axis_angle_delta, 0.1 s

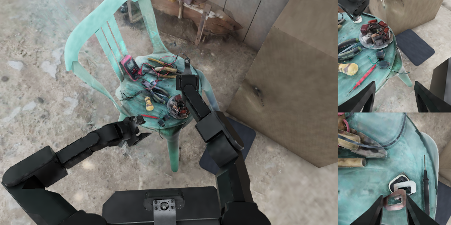R 645 -130 36, 40 -6 -91, -6 -100 4, 29. L 402 64 130, 31 -73 -61, -92 -38 -1, 52. Camera 63 -8 1180, 36 -2 -93, -5 -100 1

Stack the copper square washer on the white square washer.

right position: 1.1 -0.2 2.0; rotation: 0.35 -0.85 0.40 2.8; gripper: 2.4
left position: 0.0 0.0 0.0; gripper: 5.2
